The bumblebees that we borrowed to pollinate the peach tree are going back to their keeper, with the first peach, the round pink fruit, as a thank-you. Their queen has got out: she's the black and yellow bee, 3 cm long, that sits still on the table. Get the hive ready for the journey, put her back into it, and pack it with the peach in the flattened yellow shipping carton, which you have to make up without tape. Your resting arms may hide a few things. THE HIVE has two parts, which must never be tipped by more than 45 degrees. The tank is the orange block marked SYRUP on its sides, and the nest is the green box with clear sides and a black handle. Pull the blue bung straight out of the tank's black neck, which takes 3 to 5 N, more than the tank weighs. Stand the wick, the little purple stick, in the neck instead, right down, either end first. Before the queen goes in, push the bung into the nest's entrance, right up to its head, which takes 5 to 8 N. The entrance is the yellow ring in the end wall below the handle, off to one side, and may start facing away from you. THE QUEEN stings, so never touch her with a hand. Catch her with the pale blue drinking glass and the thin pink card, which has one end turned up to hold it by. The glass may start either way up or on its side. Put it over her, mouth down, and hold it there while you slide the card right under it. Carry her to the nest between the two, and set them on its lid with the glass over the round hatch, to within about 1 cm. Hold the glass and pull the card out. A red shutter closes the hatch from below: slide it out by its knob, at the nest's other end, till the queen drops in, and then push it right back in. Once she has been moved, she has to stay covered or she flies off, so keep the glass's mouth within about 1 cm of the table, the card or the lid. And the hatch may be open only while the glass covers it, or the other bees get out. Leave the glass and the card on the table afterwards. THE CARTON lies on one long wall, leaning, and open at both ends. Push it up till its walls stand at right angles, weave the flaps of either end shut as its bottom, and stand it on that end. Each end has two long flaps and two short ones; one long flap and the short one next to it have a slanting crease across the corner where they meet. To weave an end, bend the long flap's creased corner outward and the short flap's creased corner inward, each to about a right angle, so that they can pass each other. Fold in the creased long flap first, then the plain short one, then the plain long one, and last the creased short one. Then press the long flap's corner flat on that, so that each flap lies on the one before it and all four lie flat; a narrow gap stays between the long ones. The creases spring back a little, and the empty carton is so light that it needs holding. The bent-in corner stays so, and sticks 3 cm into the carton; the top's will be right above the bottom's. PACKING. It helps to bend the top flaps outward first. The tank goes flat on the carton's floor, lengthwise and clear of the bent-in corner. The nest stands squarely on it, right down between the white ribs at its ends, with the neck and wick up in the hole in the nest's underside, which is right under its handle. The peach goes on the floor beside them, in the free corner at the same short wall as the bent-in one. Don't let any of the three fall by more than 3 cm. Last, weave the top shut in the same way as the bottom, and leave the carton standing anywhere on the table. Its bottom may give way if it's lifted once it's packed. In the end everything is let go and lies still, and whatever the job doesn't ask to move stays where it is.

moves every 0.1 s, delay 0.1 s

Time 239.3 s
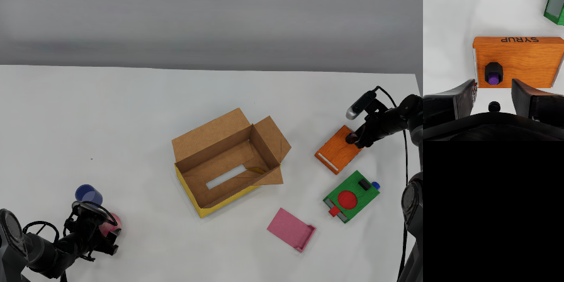C565 R607746373480596520428499431042 L440755311528582550412501548059

R497518505 L505472498501502502490
R496518507 L509468501503504505490
R496513507 L507474501503503504490
R497509506 L514476502505505505490
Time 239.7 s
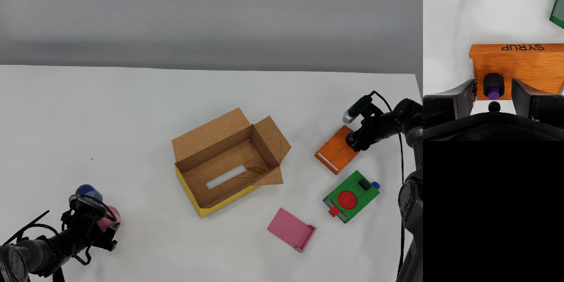C565 R607753373480596519428498431042 L442744312528580553414497551059

R497505505 L520476506508507508490
R498503505 L520477507509506508490
R498501505 L521475508509504506490
R498500504 L521474509509503505490
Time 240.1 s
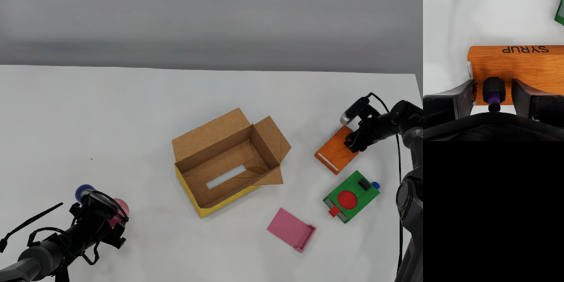C565 R606754373480596519428499431042 L449737315528577557419487557059

R498500504 L524471510509503504490
R498499504 L524469512509503503490
R498499504 L524467515509502502490
R498499503 L525466515508501501490
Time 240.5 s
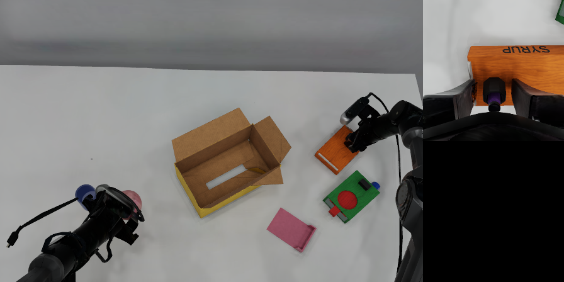C565 R606755374480596519428499431042 L458729318529572563423478560059

R498499502501500500460 L525466515507500499490
R499500501501500499460 L525466515506500497490
R500500500500500499473 L524466515506499497490
R500500500500500500475 L525466515505498496490
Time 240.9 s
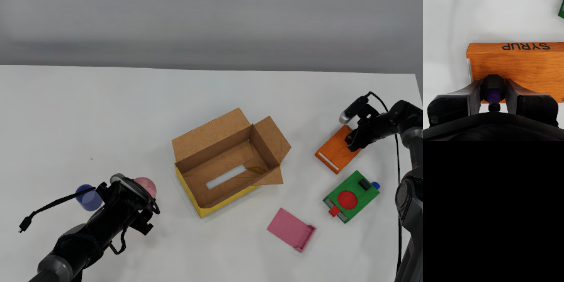C565 R606754374480596521428500431026 L467719323532567567425475561059

R500500500500500500475 L526466514504498497490
R500500500500500499475 L525467514502496495490
L528474517500495495490
L531482519497494496490
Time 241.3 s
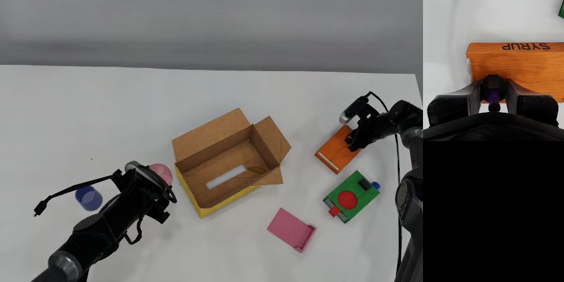C565 R606754374480596521428500431026 L478709328535562570424475560059

L532490520495494497490
L531501520493492498490
L530510521492490499490
L523512517493490500490
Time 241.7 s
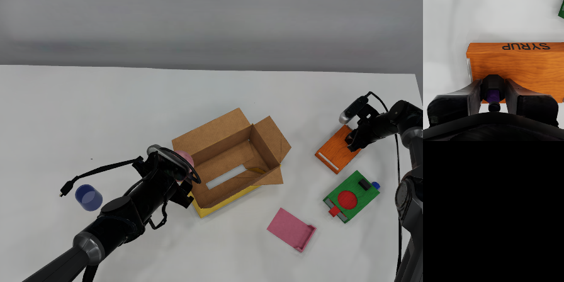C565 R606754374480596521428500431026 L491707335533565568419483556059

L522514518493491502490
L524515519492491501490
L527517521491491501490
L529519520491490500490
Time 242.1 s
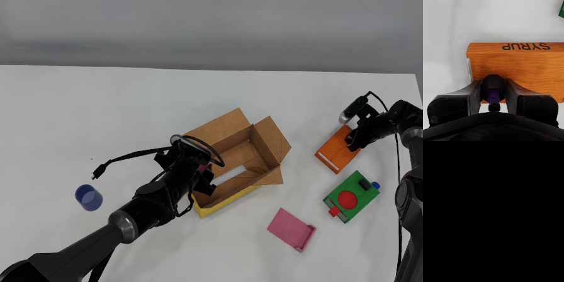C565 R606754374481596521428500431026 L499712340528570566415486551059

L529520520491490500490
L529519520491489500490
L528518520491489499490
L529518519491489498490
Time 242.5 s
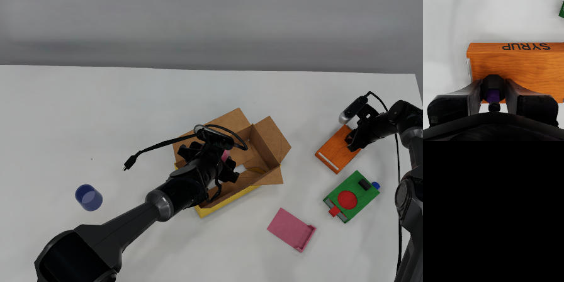C565 R606754374481596521428500431026 L512720348521577560409492542059

L527517518492490499490
L518511512494492500490
L514509510495493500490
L512507509496494499490
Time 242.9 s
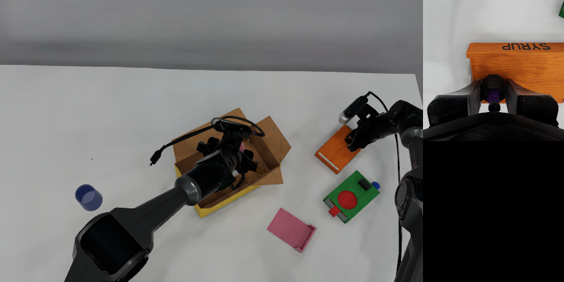C565 R606754374481596521428500431026 L520726352518581556406497534059

L512506509497495499490
L510505507497495499490
L508503505497496500490
L506501504497496500490
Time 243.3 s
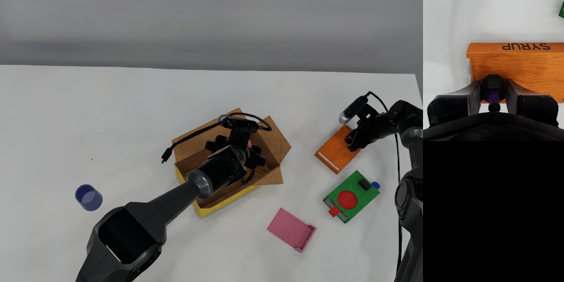C565 R606754374481596521428500431026 L524729355516582554405499530059

L504500504498496500490
L504500504498497500490
L504500504498497500490
L504501503498497500490
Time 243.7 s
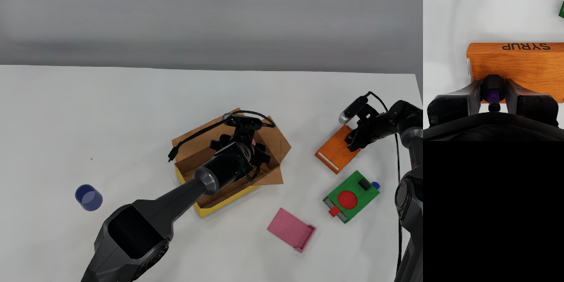C565 R606754374481596521428500431026 L527731357515584553404501527059

L501499502
L499498500
L498496500
L498496500
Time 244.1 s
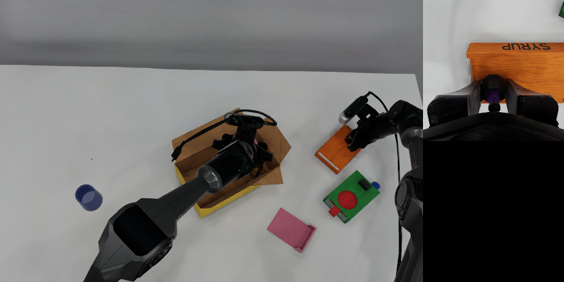C565 R606754374481596521428500431026 L528732357515584552403502525059

L498496500
L498496500
L498496500
L499496500
L500497500
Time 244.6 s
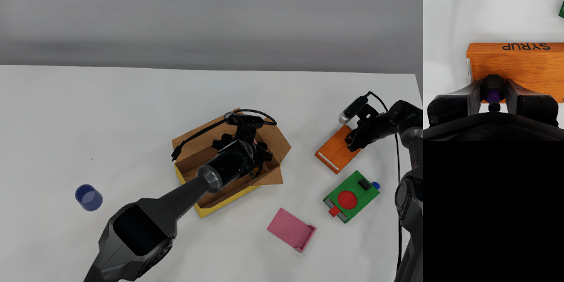C565 R606754374481596521428500431026 L528731357514585552403501524059

L501497500
L501497500
L500498500
hold
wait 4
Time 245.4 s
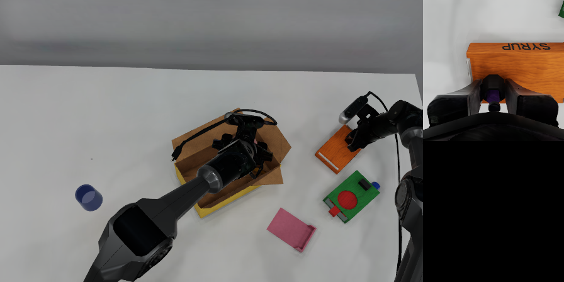C565 R606754374481596521428500431026 L528731357514585552403501524059

hold
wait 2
L501498501500504500490
L502496501500508500490
L502496501501508500490
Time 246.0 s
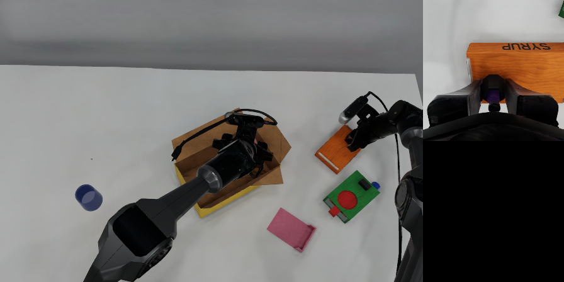C565 R606754374481596521428500431026 L528730357515585551404501527059

L501497503501505500490
L501505505
L501512507501502500490
L502520510
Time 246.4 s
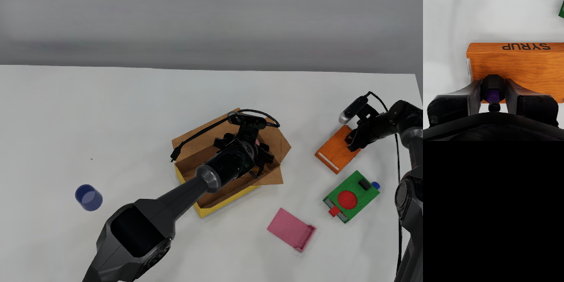C565 R606754374481596521428500431026 L529730356518585550405501531059

L503529511
L503534511
L503534512
L504531513
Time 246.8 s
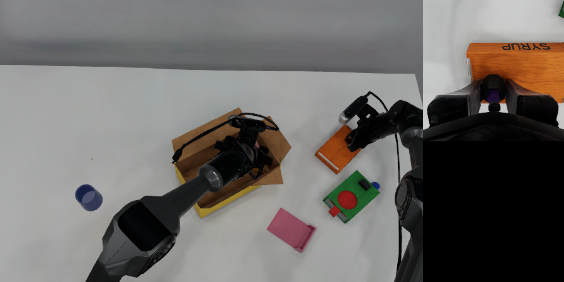C565 R606754374481596521428500431026 L530738357518585549405501532059

L504527513
L502520511
L501517510
L501515510
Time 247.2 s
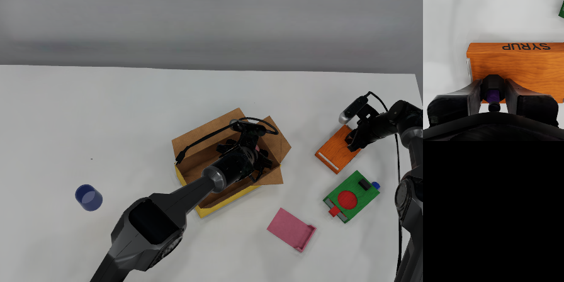C565 R606754374481596521428500431026 L531747359518585549405501533059

L501512509
L501512508
L500511508
L500510508
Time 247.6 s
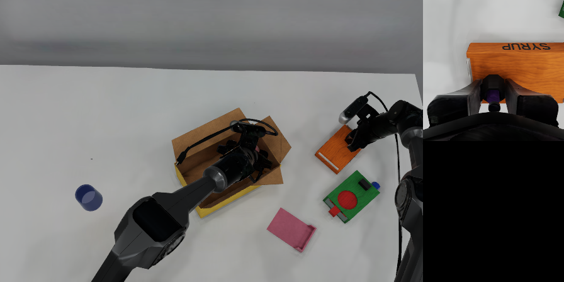C565 R606754374481596521428500431026 L532750360518585549405501533059

L500510507
L500511508
L500510507
L500507507
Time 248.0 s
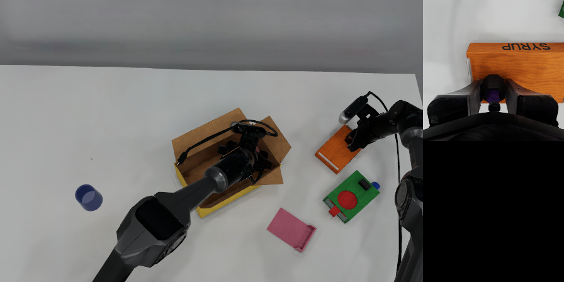C565 R606754374481596521428500431026 L532753361518585549405501533059

L499505506
L499503506
L499503506
L499503506
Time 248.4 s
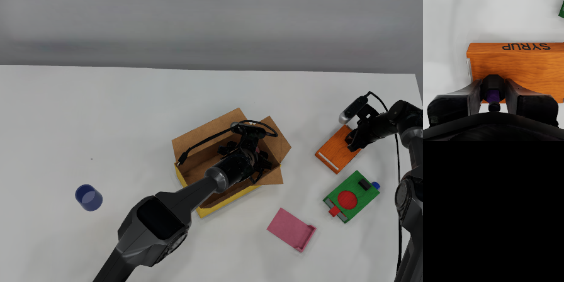C565 R606754374481596521428500431026 L532753361518585549405501533059

L499503504
L499502502
hold
hold
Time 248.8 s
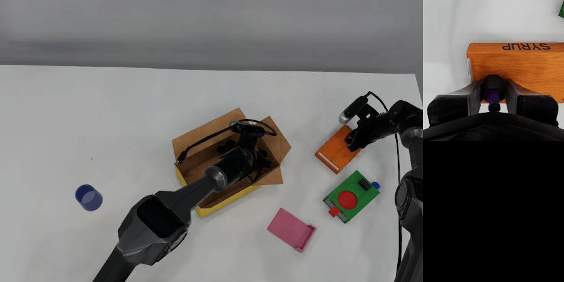C565 R606754374481596521428500431026 L531754362518584550405501532059

hold
hold
hold
L500500500500500500515
L500500500500500500515
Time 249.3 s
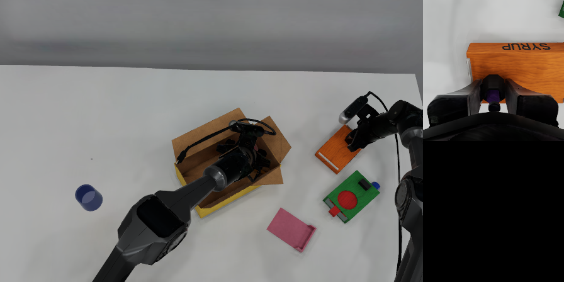C565 R606754374481596521428500431026 L531754363518584550405501532061

L500500500500500500510
hold
hold
hold
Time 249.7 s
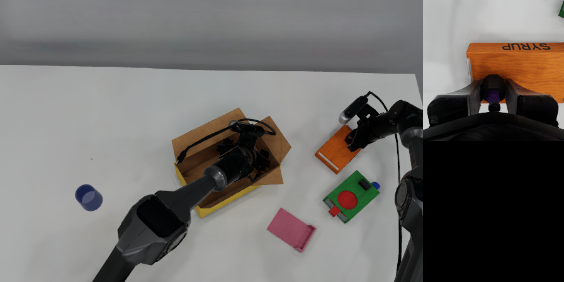C565 R606754374481596521428500431026 L531754363518584551405501532072

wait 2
L499494498
L498488497
L497482495
L497476494
L496470492
L495468490
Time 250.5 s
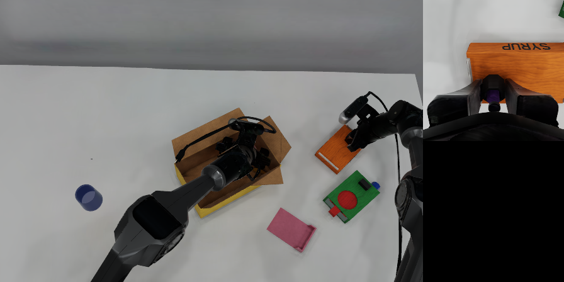C565 R606754374481596521428500431026 L531749363519584552405501532072

L494464487
L495463486
L495462484
L495462484
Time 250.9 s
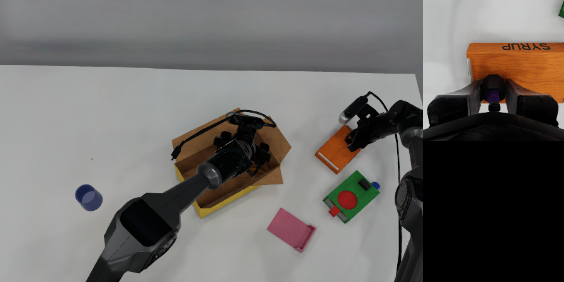C565 R606754374481596521428500431026 L529737361519583552405501532072

R500490500 L483471483498502501500
R500479499 L471479481498503501500
R500470499 L461485482499504501500
R498458499502501501490 L458486486500503500500
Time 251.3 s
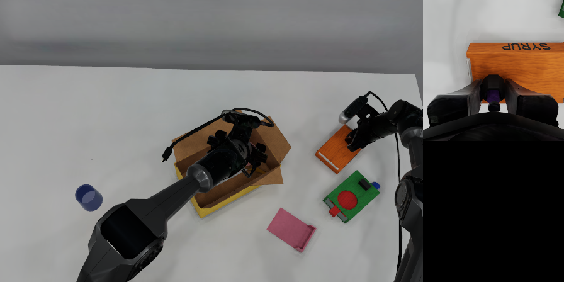C565 R606754374481596520428501431026 L524728356519584551406500534072

R495450499504501501490 L458485488501503499500
R493446500506501501490 L460484488501504499500
R490446498507501501490 L460485487501504499492
R488447496506501501490 L460487487501504499492
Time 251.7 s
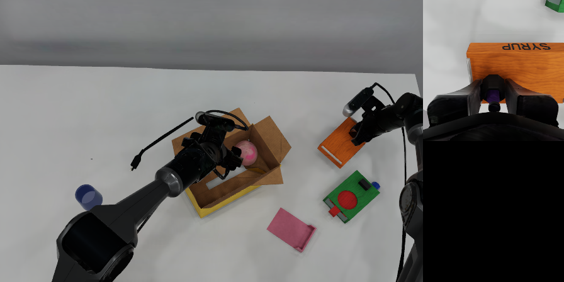C565 R604739374482595525427505431026 L508723352521584550407500538069

R488448495506501502490 L460488486501504499495
R485448495507502502490 L459491486501504499482
R483449493507502502490 L459493486501504499482
R481449493506502502490 L459495486501504499490
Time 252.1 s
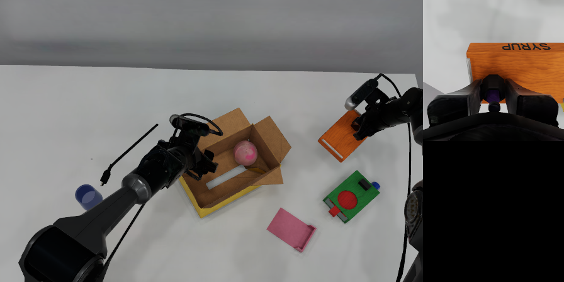C565 R601727373482594530427508432026 L495720348523584550409500541053

R473456492505502502490 L459497487501504499476
R467463489503503502490 L460499487501504499476
R464470487502503502490 L461500487501504499487
R462479487500504502490 L462500487502504499475
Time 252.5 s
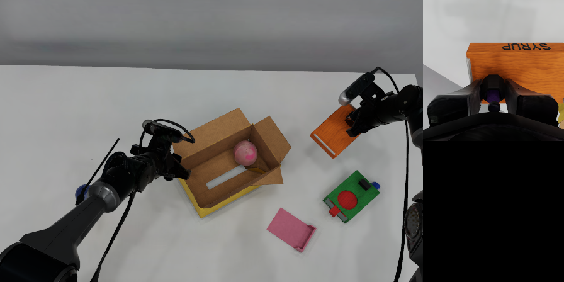C565 R592716370482592534426510434026 L481720344525583549411501545024

R462485487500504501490 L463500487502504499477
R461488488500505501490 L463500488502504499490
R460489489500505501490 L476499491501503499500
R460489490500505501490 L490499494
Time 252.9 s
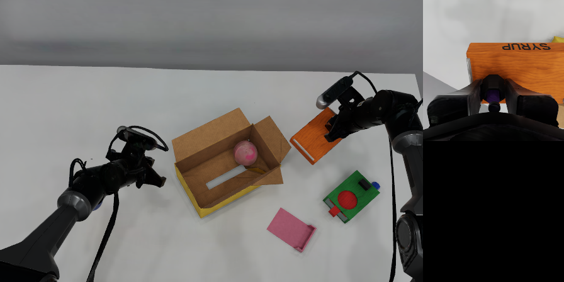C565 R576714364483593531424507436026 L467720341528582550412500548000

R461488490500505501490 L500499494
R461488490500505501490 L503500494
R461489489500505501490 L502501494
R461489489500505501490 L502501494
